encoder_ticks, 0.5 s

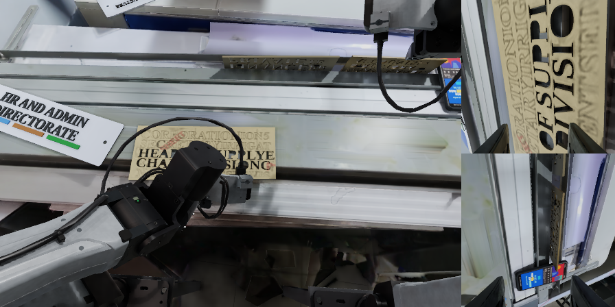R joints -2 97 102 -70 2 -92, 393 -252 243, 43 -6 -90, 90 0 43, 47. L joints -44 70 23 -2 -23 61, 256 76 55, 71 -13 -70, -70 5 -72, 42. Camera 48 -1 551, 42 6 -91, 6 -100 -4
2025,3147,3206,1257,2076,1005,47,1551,2844,2313,2020,1785,2742,42

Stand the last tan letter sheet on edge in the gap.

2025,3147,3206,1257,2076,1005,47,1366,2856,2231,2065,1484,2558,49
